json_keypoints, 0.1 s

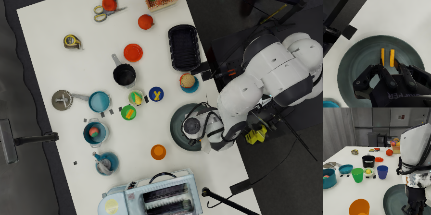R 412 152 23, -17 20 -97, 77 63 0, 41. Camera 586 53 1369, -3 -8 -100, -95 32 0
{"arm": {"points": [431.9, 128.5, 139.1, 388.3, 132.9, 23.3, 435.3, 171.3, 23.0]}}

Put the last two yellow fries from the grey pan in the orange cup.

{"arm": {"points": [432.0, 128.4, 149.6, 403.7, 145.7, 33.8, 419.8, 158.8, 33.7]}}
